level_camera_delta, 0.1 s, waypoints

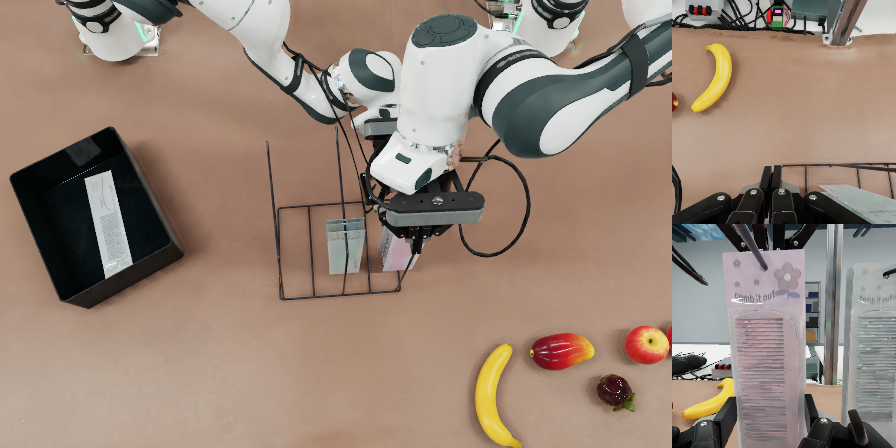R 113 886 326, 6 1 -100, -100 -2 -6, 60. L 121 767 241, 1 90 -43, -100 -1 -5, 5. Camera 1052, -1 94 34, 100 1 0

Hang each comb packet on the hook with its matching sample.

R503499490499500497490 L501504501501499500495
